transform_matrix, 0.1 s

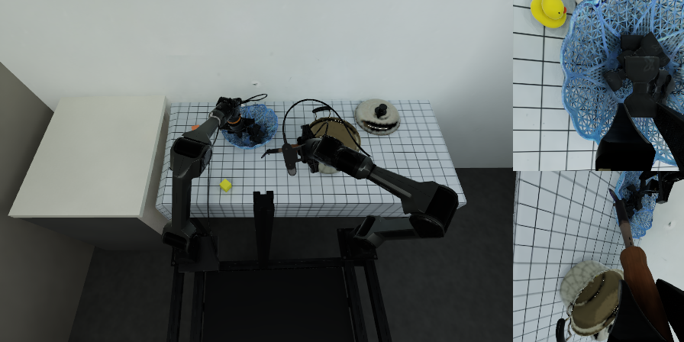R 256 -99 275, 57 16 -81, 78 21 59, 30. L 470 112 87, 28 -14 -95, 5 -99 16, 33. Camera -197 43 1008, 46 1 -89, -3 -100 -2
right matrix: -0.262 0.782 0.566 0.256 0.965 0.210 0.157 -0.099 0.004 0.587 -0.810 0.275; gripper: 0.030
left matrix: 0.959 0.050 0.279 0.470 0.091 -0.987 -0.135 0.112 0.269 0.155 -0.951 0.087; gripper: 0.033

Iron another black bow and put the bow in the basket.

right matrix: -0.262 0.782 0.566 0.257 0.965 0.209 0.159 -0.098 0.006 0.588 -0.809 0.276; gripper: 0.000
left matrix: 0.951 0.081 0.300 0.479 0.121 -0.986 -0.117 0.108 0.286 0.148 -0.947 0.073; gripper: 0.000
